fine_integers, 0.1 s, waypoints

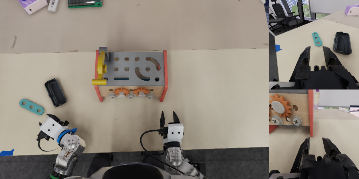R 221 -138 64, 96 2 -28, 2 -100 0, 35. L 209 309 46, 56 76 -34, 79 -61 -8, 34. Camera 103 -6 847, 26 -1 -97, -2 -100 1
22053,-13765,6392,-25079,-266,-18712,3468,20943,30873,4611,-19984,-9059,-13400,3448

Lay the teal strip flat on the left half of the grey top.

22437,-14105,5859,-25157,-345,-18612,3602,22020,31962,3887,-20262,-10116,-12739,3572
